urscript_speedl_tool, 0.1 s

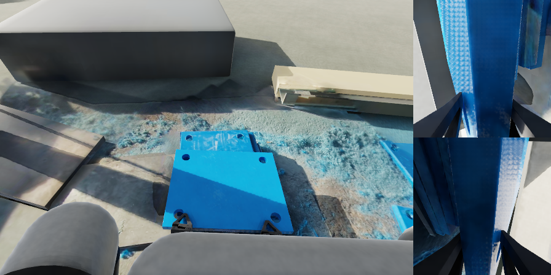R 238 752 278, 11 39 91, 0 -92 39, 35. L -61 755 301, 6 38 92, -5 92 -38, 40. Base. Camera 943, 2 72 69, 100 -3 0

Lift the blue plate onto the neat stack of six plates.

speedl(in_tool([-0.012, 0.067, 0.030, -0.15, 0.02, -0.02]), a=5) # right
rq_move(192) # right
speedl(in_tool([0.001, -0.059, 0.006, 0.20, 0.02, 0.03]), a=5) # left
rq_move(175) # left
set_base([0.000, 0.000, 0.00])
